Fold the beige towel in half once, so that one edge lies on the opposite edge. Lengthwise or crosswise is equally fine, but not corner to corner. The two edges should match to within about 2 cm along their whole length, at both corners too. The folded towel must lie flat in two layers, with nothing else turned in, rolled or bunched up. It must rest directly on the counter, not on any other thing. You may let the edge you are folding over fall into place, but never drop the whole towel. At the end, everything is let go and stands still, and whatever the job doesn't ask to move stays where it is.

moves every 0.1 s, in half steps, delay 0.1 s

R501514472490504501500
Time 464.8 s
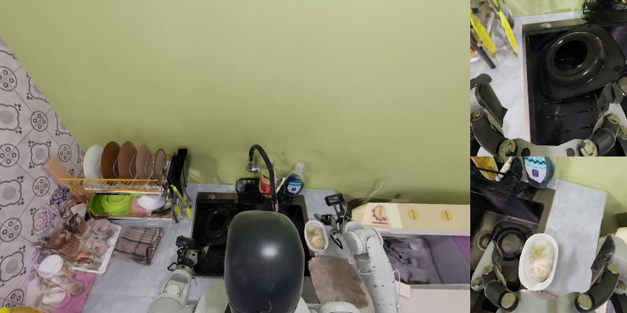C547 R597744392483557580597497522121e624745274 L448769371517526595598503481121e427748232

R502530446480510505500
R500530445480508505500
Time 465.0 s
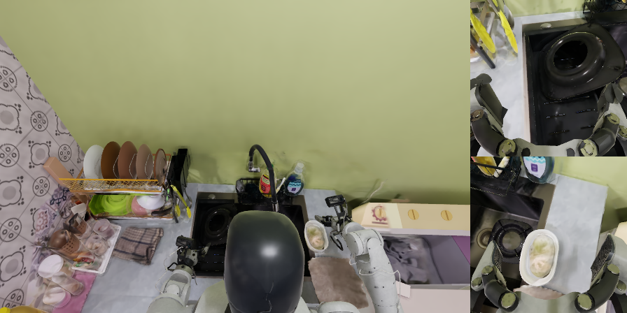C547 R598747387485562577598500519121e624745273 L448769371517526595598503481121e427748232

R499532443480508505500e511480464
R501534438480508505500e512474456
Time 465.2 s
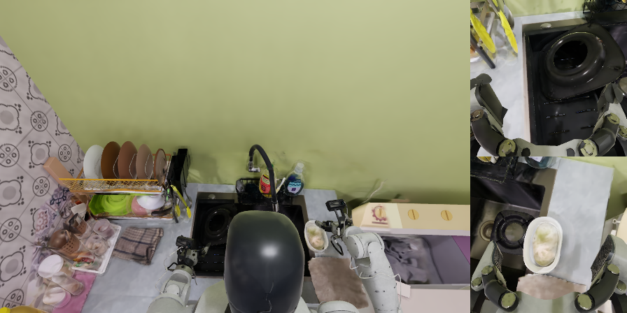C547 R598749382486567573599504516121e624744269 L448769371517526595598503481121e427748232

R501538432479508501500
R502526453485506501500
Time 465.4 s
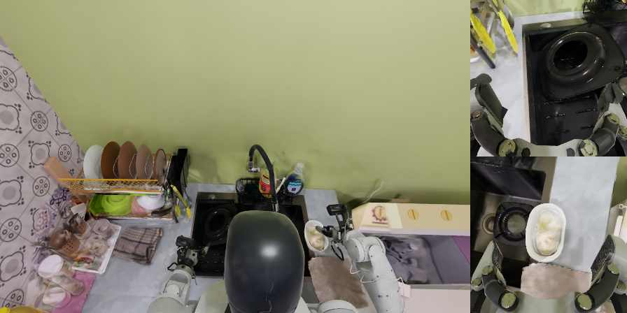C547 R598753375487572568599505513121e624742265 L448769371517526595598503481121e427748232

R500526453486506503500e505480466
R503532442482508504500e506474456
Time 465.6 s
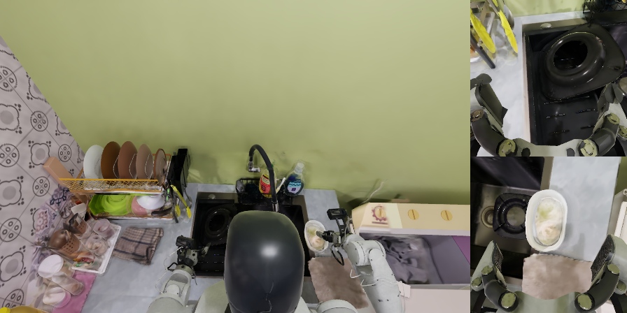C547 R598755371488574566599508510121e625741262 L448769371517526595598503481121e427748232

R501538432480508503500
R502528451484506503500
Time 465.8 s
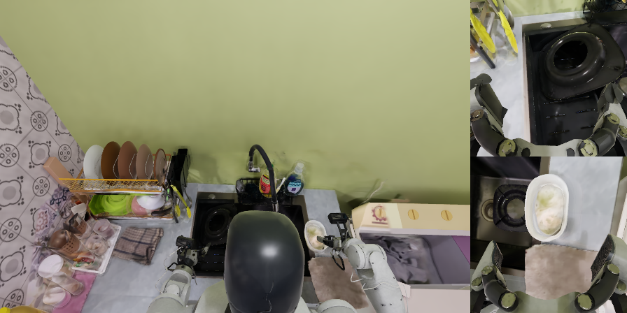C547 R598759364489579560599509507121e624740258 L448769371517526595598503481121e427748232

R501526455484506503500e505474471
R500526453482508504500e510464469
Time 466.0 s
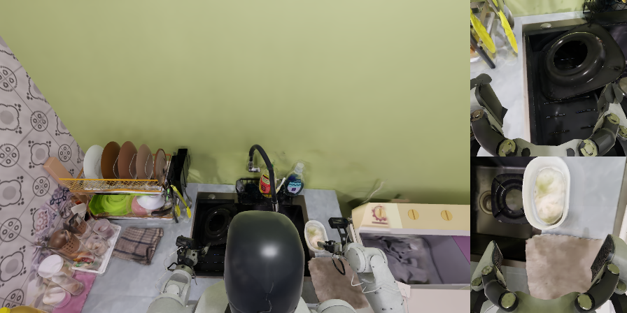C547 R598761360488582557599511504121e624738255 L448769371517526595598503481121e427748232

R502526453484506502500
R501520461485504501500
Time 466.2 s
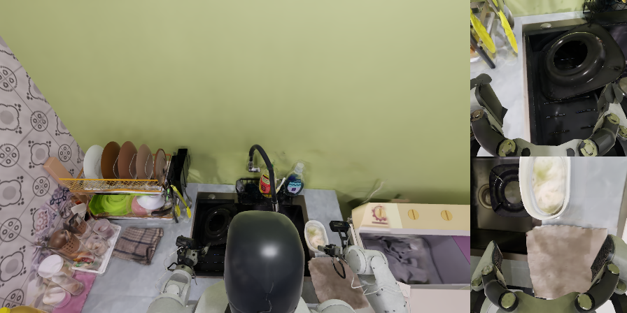C547 R598764355489585552599512501121e625736252 L448769371517526595598503481121e427748232

R500512477492504501500e509472484
R500510483492504503500e515462488
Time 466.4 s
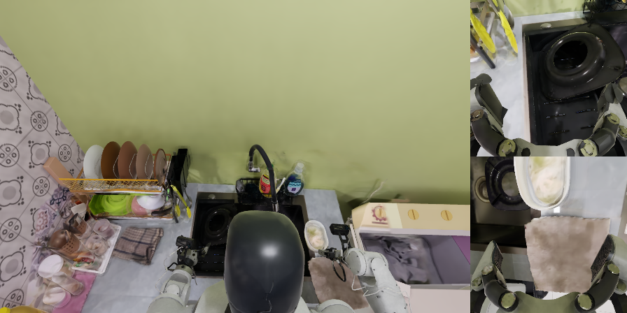C547 R598765353489586550599513499121e625734251 L448769371517526595598503481121e427748232

R501512478488504502500
R502512480490504501500
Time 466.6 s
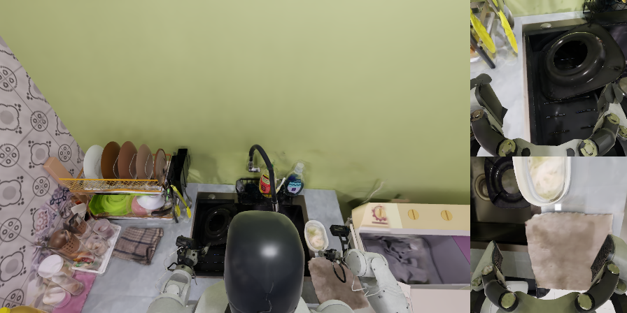C547 R598766351489588546599514497121e626731250 L448769371517526595598503481121e427748232

R501508485492502501500
R502508487492502501500e515462495
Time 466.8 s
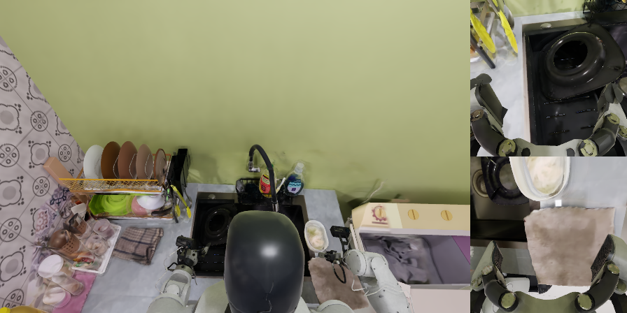C547 R598767349489589544599514496121e627729250 L448769371517526595598503481121e427748232

R502506487492504501500e518454496
R503510484491504499500
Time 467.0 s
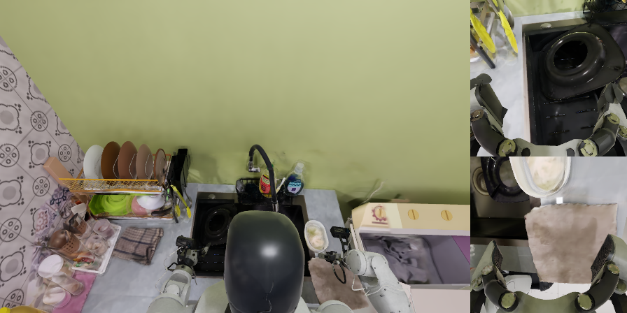C547 R599767348489590542599515494121e628727250 L448769371517526595598503481121e427748232

R502508487494502500500
R499504492
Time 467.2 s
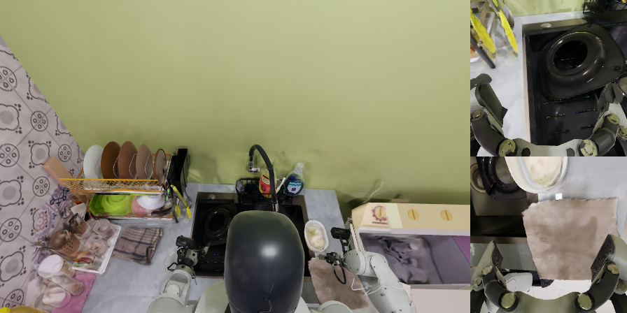C547 R599768347490591540599514492121e629725250 L448769371517526595598503481121e427748232

Re506484498
Re506484498
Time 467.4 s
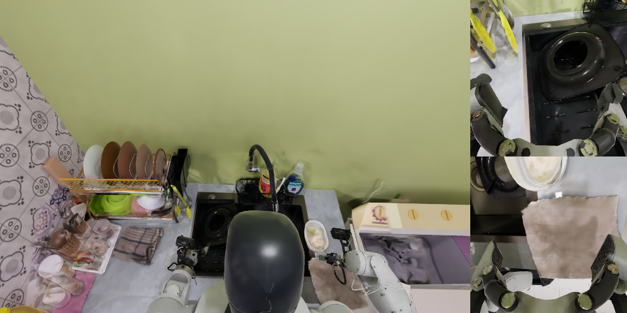C547 R599768347489591539599515492121e629724249 L448769371517526595598503481121e427748232

hold
hold
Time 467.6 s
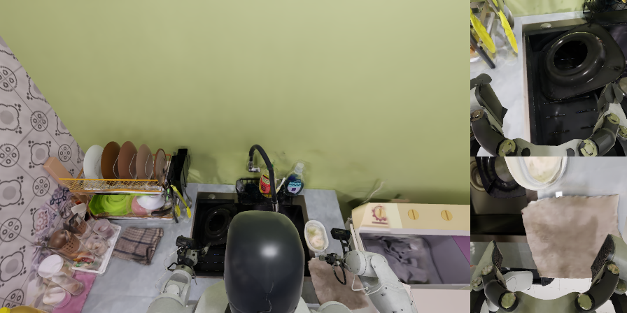C547 R599768346490591539599515492121e630723249 L448769371517526595598503481121e427748232

hold
hold
R480520486494496500460
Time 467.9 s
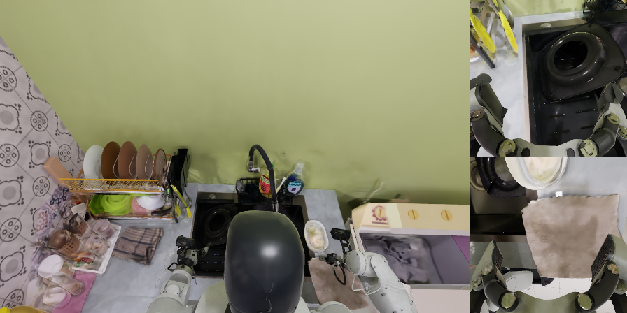C547 R599768346490591539599514492121e630723249 L448769371517526595598503481121e427748232

R462538471489492500460
R470532475491492499460
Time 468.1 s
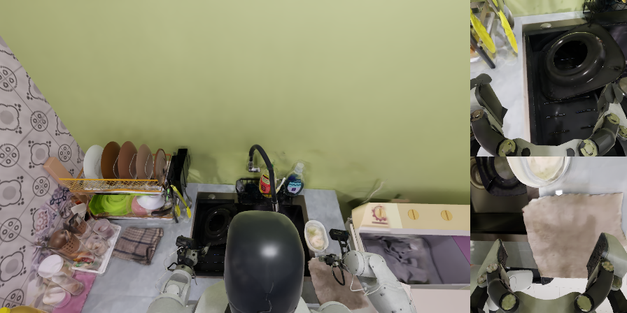C547 R595772344489593536599514494091e630722250 L448769371517526595598503481121e427748232

R471534476491492499460e512472509
R465544472489490498460e517466517
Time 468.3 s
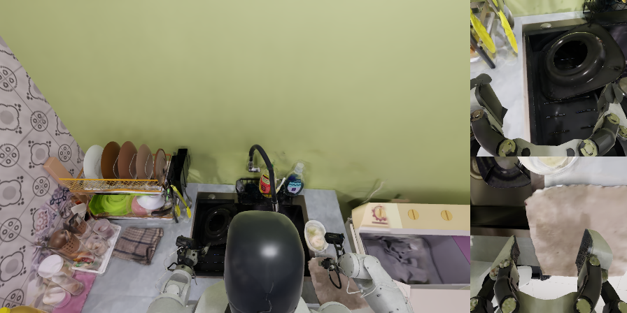C547 R593774343489593534599514496065e631720250 L448769371517526595598503481121e427748232

R471536472489492498469
R472538474489492500485
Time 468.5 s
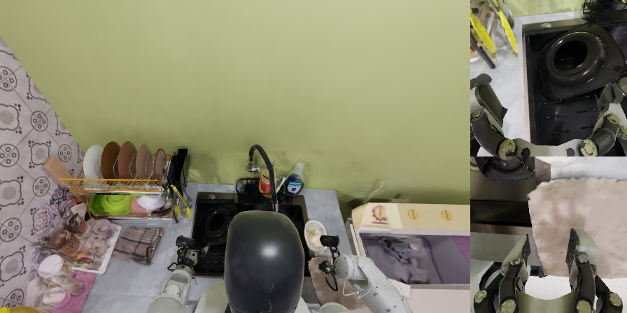C547 R589778339488595529599513499039e632718252 L448769371517526595598503481121e427748232

R468544475489490500495
R475536477491492499500
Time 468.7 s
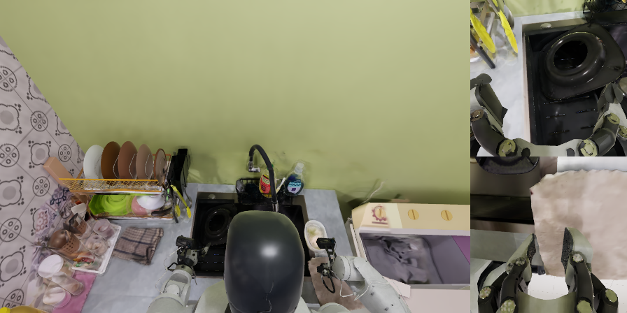C547 R586782337487596526599513501035e633716254 L448769371517526595598503481121e427748232

R481530481491494499500
R481530483491494499500
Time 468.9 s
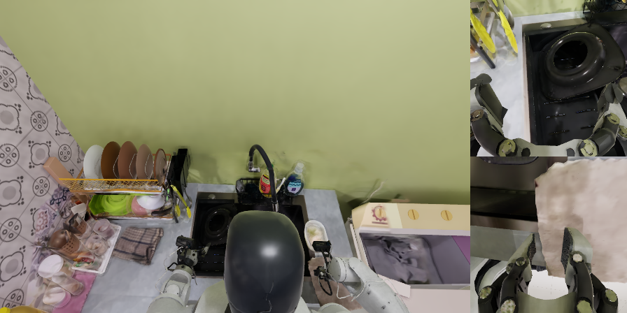C547 R584785336487596523599512503035e634715257 L448769371517526595598503481121e427748232

R481530483491492499500
R489522487493494498500
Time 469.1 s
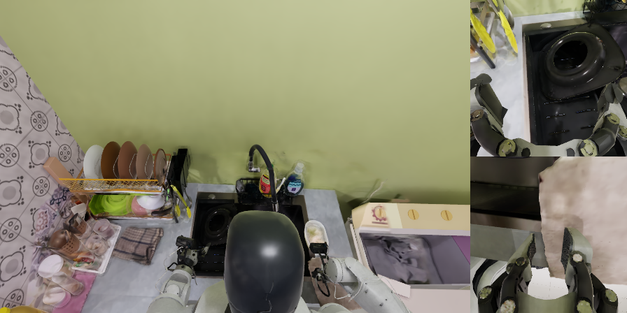C547 R582788334487597520599512505035e635714259 L448769371517526595598503481121e427748232

R492518490493496498500
R493516492494496500500
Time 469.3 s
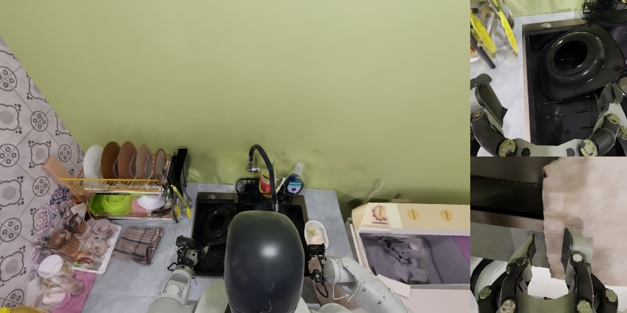C547 R581790333487598518599512507035e636713262 L448769371517526595598503481121e427748232

R493514492496496499500
R494512494496496499500
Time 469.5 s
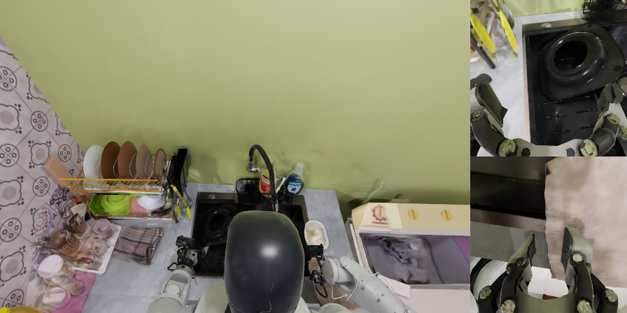C547 R581791333487598517599512508035e636712264 L448769371517526595598503481121e427748232

R493512492496496499500
R496510495496498499500
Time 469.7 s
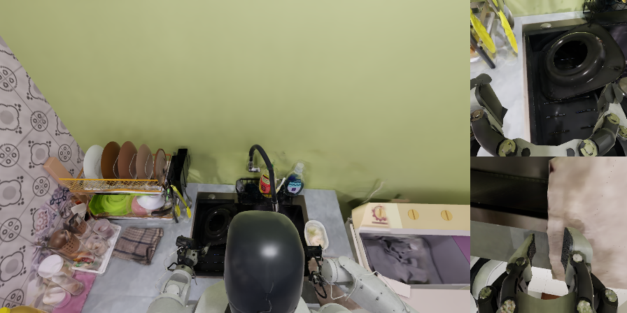C547 R580792332487598515599512509035e637712265 L448769371517526595598503481121e427748232

R499510496
R500510500
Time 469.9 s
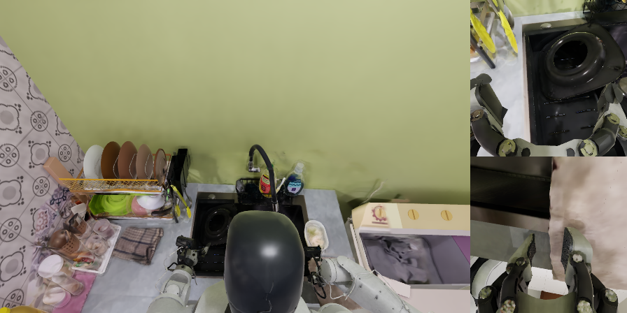C547 R579793332487598514599512510035e637711267 L448769371517526595598503481121e427748232

R500508500500500500466
R501504497500500500466
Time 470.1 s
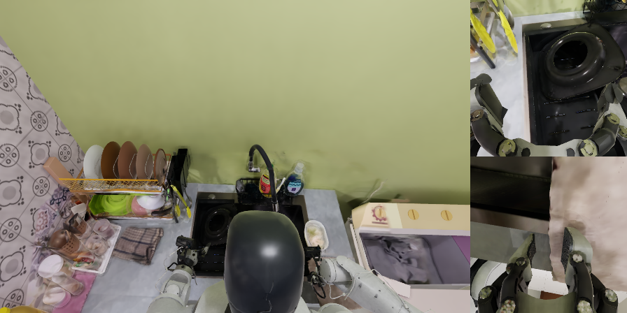C547 R579793332487598514599512510022e637711267 L448769371517526595598503481121e427748232

R501504496497500499478
R503504497497500499491
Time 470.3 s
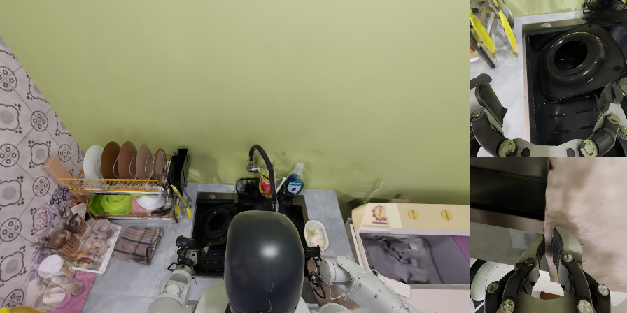C547 R579793332487598514599511510009e637711267 L448769371517526595598503481121e427748232

R501502497498500501491
R501502497500500500491
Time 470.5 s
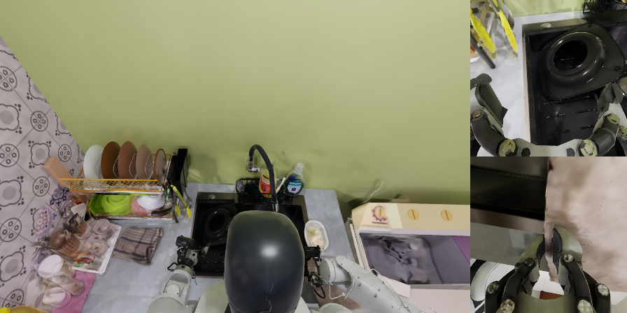C547 R579793332487598514599511510009e637711268 L448769371517526595598503481121e427748232

hold
hold
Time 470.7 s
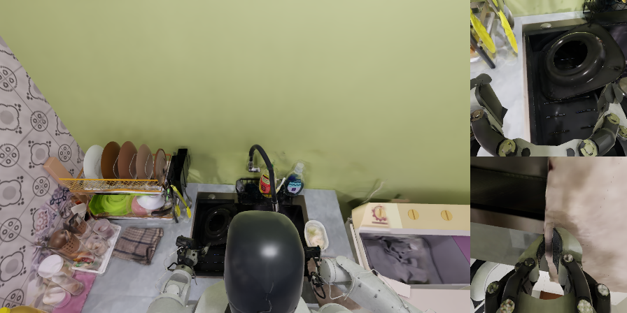C547 R580794332487598514599511510009e637711267 L448769371517526595598503481121e427748232

hold
hold
R491484499498500513492
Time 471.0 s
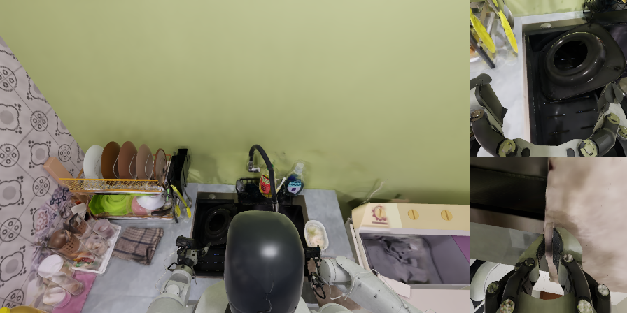C547 R580794332487598514599511510009e637711266 L448769371517526595598503481121e427748232

R481468500499500528491
R501450508503504533492
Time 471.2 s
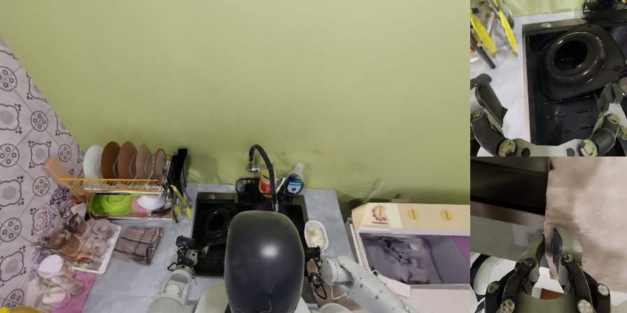C547 R577791331478597512597521511009e636713262 L448769371517526595598503481121e427748232

R522442509507504532492
R543442513509508531492
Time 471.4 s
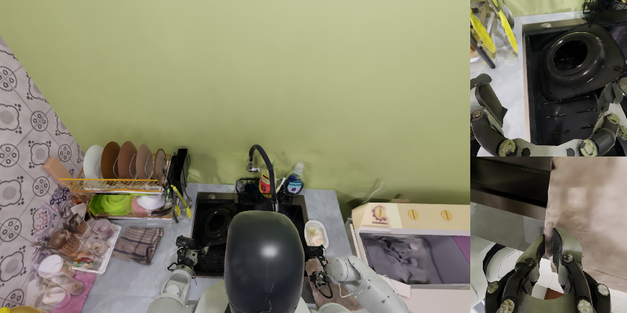C547 R578785330466593512594533511009e633717254 L448769371517526595598503481121e427748232

R551444512509510531492
R559440511508510529492
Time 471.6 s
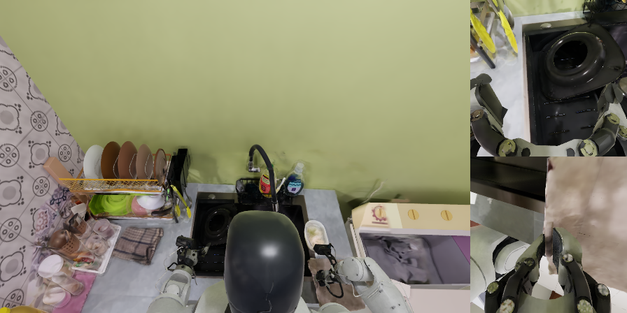C547 R583780331456588515590543510009e629721247 L448769371517526595598503481121e427748232

R561438510506508528492e488494472
R572440511504506522492e501478491
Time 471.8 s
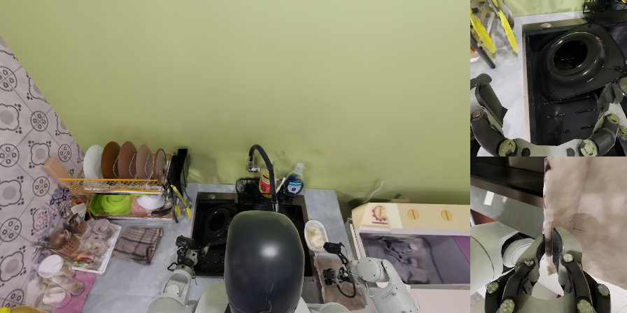C547 R588773332446582518584553509009e627721243 L448769371517526595598503481121e427748232

R582448503500504519492
R582464505501504515492
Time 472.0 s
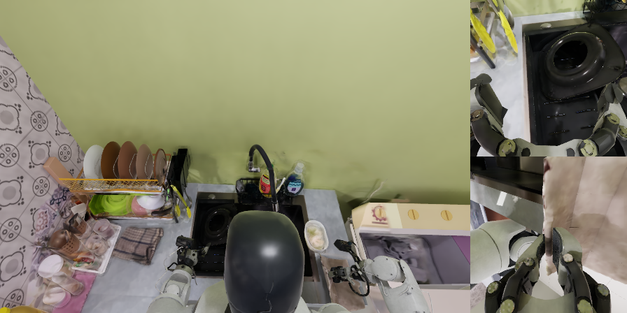C547 R595768331440578518580559508009e627720243 L448769371517526595598503481121e427748232

R579480508502504512492
R564488507501502510492e515470512
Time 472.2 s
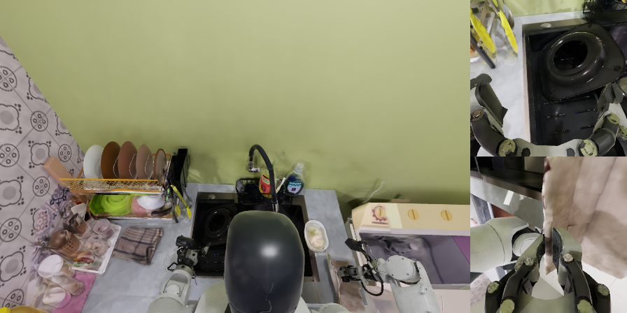C547 R603766332437575519577563508009e628719244 L448769371517526595598503481121e427748232

R565504505501504510492e516464516
R571518503500504511492
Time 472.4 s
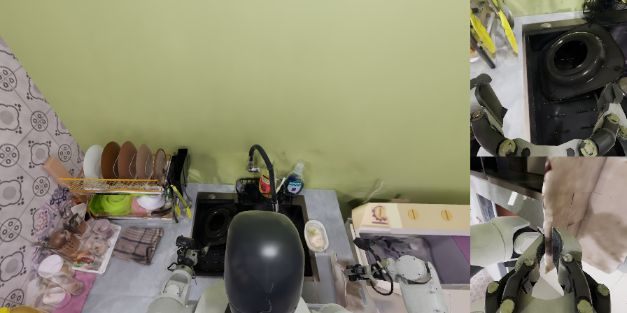C547 R609765332434573520575566509009e630716245 L448769371517526595598503481121e427748232

R562520501499504509492
R554528502498502511492
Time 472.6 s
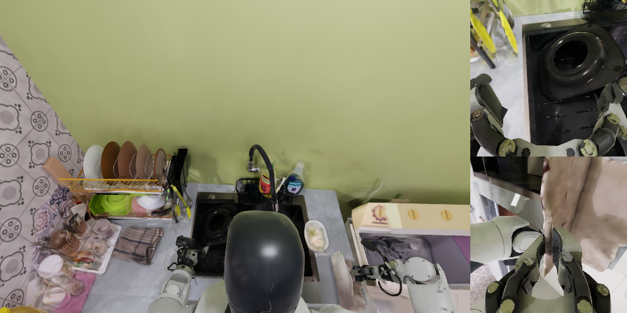C547 R616767332432570521572568507009e631714248 L448769371517526595598503481121e427748232

R555538500497502516492
R546536499496502512492
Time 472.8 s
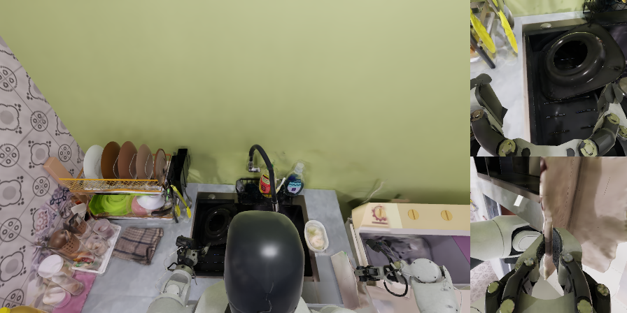C547 R621770333427566521568573508009e633711251 L448769371517526595598503481121e427748232

R539546497496502512492
R538556499497502516492
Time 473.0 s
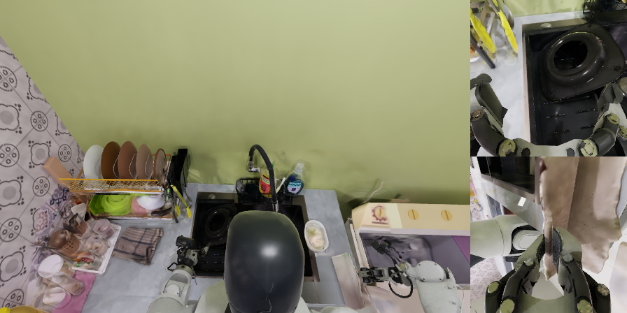C547 R624774333425562521565576508009e635709256 L448769371517526595598503481121e427748232

R528544496497504510492
R520540497496504506492
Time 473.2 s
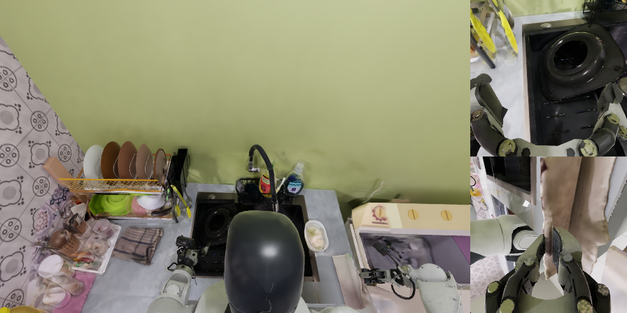C547 R628779332422559521562579505009e636708261 L448769371517526595598503481121e427748232

R518542502500504511492
R519530500496502506524
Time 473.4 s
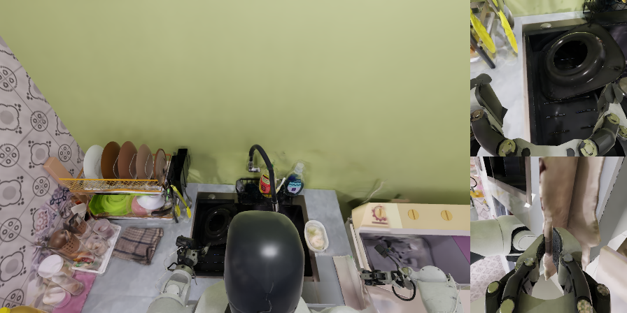C547 R629782333420555523558581506009e637708265 L448769371517526595598503481121e427748232

R517514494494500500524
R516482503501502491540
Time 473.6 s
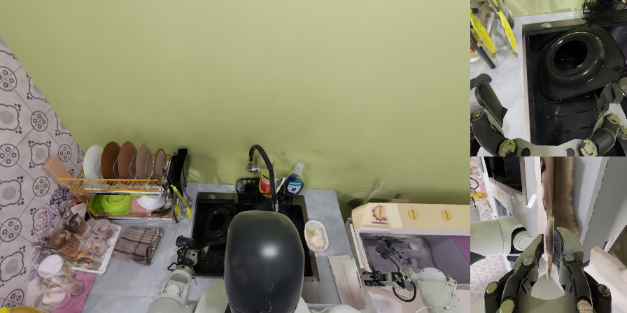C547 R631784333420556522558582504028e638707268 L448769371517526595598503481121e427748232

R520466503505504483527
R512436517513510476540
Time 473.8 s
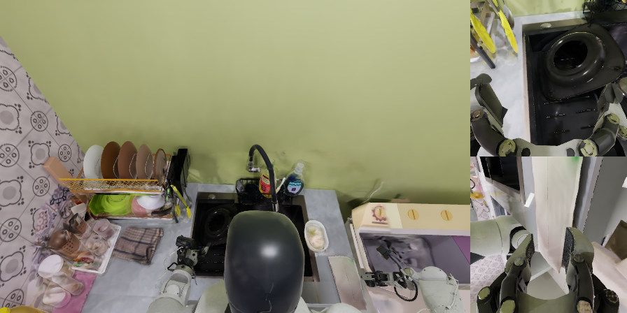C547 R633782332424561523563578503050e637706264 L448769371517526595598503481121e427748232

R503418527517512471540e471530400
R489410534520510467540e467542408
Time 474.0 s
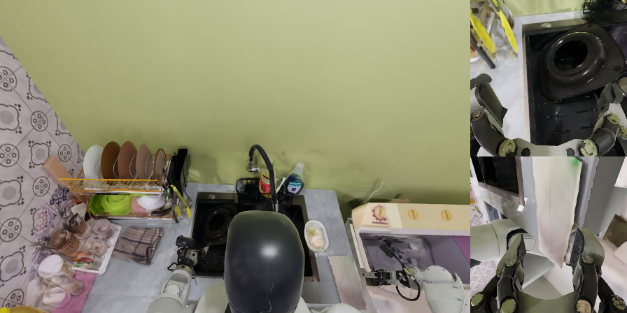C547 R634775333432568527571570501079e635708255 L448769371517526595598503481121e427748232

R477410544523510469540
R477430538520506472528
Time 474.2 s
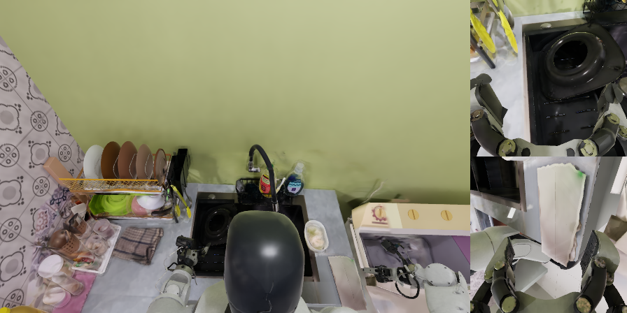C547 R632767337442573535579561503106e632711248 L448769371517526595598503481121e427748232

R482452527514504474514
R490476514508502487500e489520487
